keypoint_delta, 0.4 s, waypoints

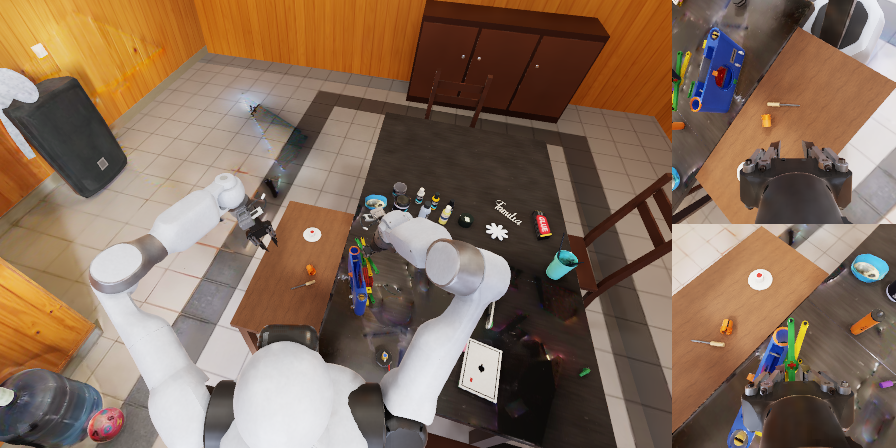R 137 996 673, -16 93 32, 88 -1 48, 23. L -207 969 680, 32 95 -2, -87 28 -40, 35. Camera 1162, 2 77 63, 100 -2 0

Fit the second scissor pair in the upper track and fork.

R508519495530504505492505480 L500500500496501498504499502
